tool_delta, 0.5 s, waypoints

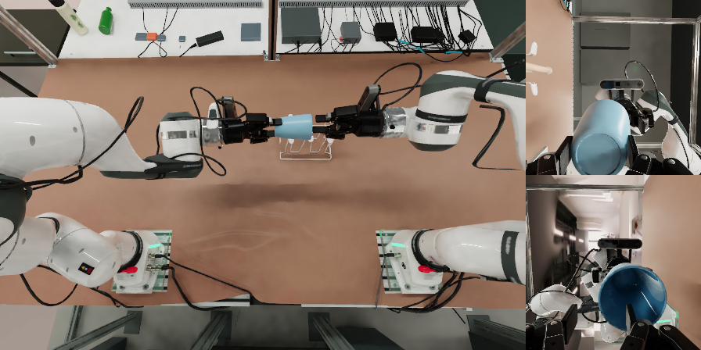R 147 568 348, -100 4 2, 4 100 -2, 56. L 40 607 362, 100 -2 7, -2 -100 0, 61. Camera 937, -2 95 32, 100 2 0

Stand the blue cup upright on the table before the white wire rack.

R508510543498499498501 L496492492502501500460
